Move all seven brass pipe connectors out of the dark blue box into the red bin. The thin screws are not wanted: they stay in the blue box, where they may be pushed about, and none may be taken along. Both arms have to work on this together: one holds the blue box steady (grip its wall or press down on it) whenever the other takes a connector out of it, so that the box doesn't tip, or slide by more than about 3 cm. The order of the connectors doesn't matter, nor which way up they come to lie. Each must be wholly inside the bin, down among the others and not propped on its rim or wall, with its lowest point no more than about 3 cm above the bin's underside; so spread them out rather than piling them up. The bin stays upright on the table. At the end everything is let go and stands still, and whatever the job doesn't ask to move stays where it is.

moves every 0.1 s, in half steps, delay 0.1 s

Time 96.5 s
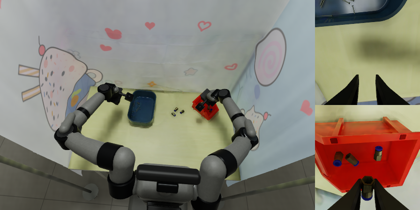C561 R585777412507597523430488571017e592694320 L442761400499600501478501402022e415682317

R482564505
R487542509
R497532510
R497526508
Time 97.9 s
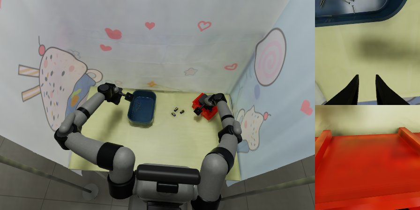C561 R584792415506597522430488570022e582703326 L442761400499600501478501402022e415682317

hold
hold
hold
hold
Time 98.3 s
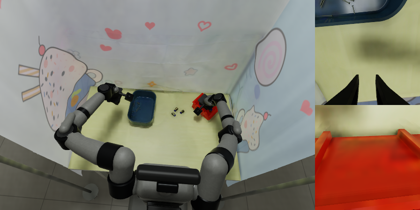C561 R583793414506597522429488570024e582703326 L442761400499600501478501402022e415682317

R500490498
R500482496
R506474496
R512466497
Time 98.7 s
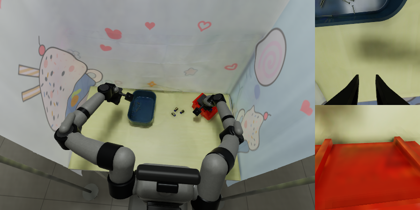C561 R582792413505597522429488569024e584703325 L442761400499600501478501402022e415682317

R508452495
R503440492
R473424490492504501500
R445414486484508503500
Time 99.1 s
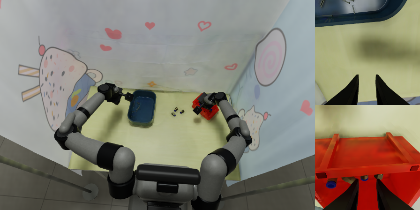C561 R580783411505598520429489570024e589697322 L442761400499600501478501402022e415682317

R403422485478510506500
R382436483475510508500
R378492481481508508500
R380538483486506505500
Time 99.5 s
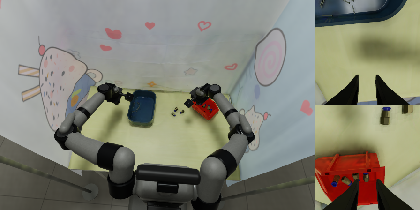C561 R562769408501600505436497577024e587692323 L442761400499600501478501402022e415682317

R420580480488504501500
R453594484494502500500
R489578493
R498558498
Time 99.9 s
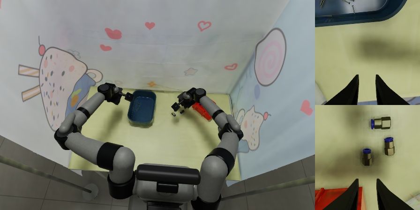C561 R547782405500600499438500578024e580699327 L442761400499600501478501402022e415682317

R496538502
R490528505
R492514507
R496506504
